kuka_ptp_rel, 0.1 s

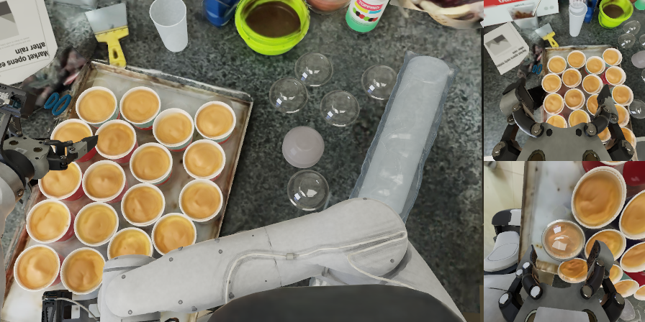R joints -4 -112 -8 -83 -10 12 68, 176 268 88, -3 33 -94, 100 8 0, 101. L joints 79 -52 -111 -124 37 -5 -77, 456 350 239, 77 -21 -60, -26 -96 -1, 121. Camera 190 41 916, 29 0 -96, 0 -100 0

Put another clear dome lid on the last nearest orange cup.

R: PTP_REL {A1 1.21, A2 2.06, A3 1.27, A4 -3.09, A5 0.32, A6 0.75, A7 0.91}
R: GRIP(111.1)
